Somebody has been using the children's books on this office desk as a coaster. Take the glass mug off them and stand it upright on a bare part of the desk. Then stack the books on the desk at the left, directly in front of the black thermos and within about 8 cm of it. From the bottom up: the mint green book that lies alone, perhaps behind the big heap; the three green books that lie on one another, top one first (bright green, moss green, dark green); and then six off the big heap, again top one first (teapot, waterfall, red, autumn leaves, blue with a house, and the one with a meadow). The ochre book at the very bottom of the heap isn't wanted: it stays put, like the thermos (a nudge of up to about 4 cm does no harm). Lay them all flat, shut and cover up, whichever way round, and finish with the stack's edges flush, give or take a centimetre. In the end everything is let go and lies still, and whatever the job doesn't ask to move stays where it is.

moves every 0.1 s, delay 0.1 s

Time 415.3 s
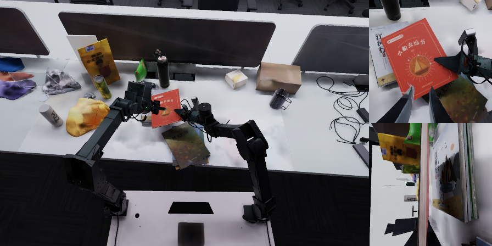C557 R490719411418526551530595499004 L474689394537571560592481465022

R478507525499505500497
R485506518499504500497
R488505515499503500497
R489504515499503500497
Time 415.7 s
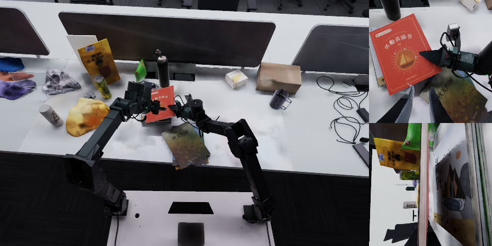C557 R483721418419526553530595498004 L474689394537571560592481465022

R489503514499504500497
R491504511499503500497
R493503509
R496502507
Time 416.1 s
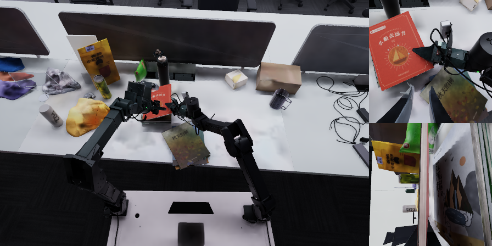C557 R479722422420526554530596498004 L474689394537571560592481465022

R496501506
R495501507499503500497
R494502507499503500497
R494502507499503500497
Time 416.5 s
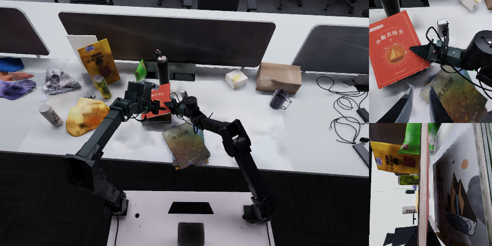C557 R477722424420526555529596497004 L474689394537571560592481465022

R497502505
R499500504
R500500503
R500499503
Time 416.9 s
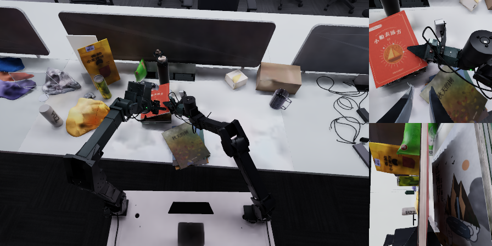C557 R476723425421527555530595496004 L474689394537571560592481465022

R501499503
R501499503
R500500502
hold
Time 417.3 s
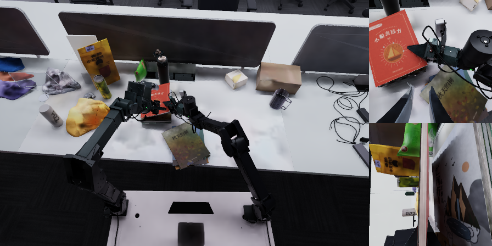C557 R476722425422527556529595496004 L474689394537571560592481465022

hold
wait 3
R500502499
R499504498500501500497
R499506498
